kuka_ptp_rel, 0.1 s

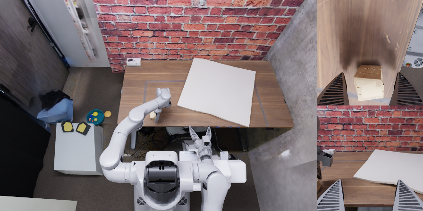R joints -126 10 7 -163 1 -17 12, 346 -260 239, 94 0 -34, -1 -100 -1, 119. L joints -24 -5 101 -43 -3 61 -75, 543 57 39, -3 21 -98, -99 -16 -1, 117. Camera -131 -1 1399, 49 2 -87, 0 -100 -2

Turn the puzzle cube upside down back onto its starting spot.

L: PTP_REL {A1 -1.30, A2 7.61, A3 -0.74, A4 -9.82, A5 -8.91, A6 0.40, A7 7.14}
L: GRIP(120.0)
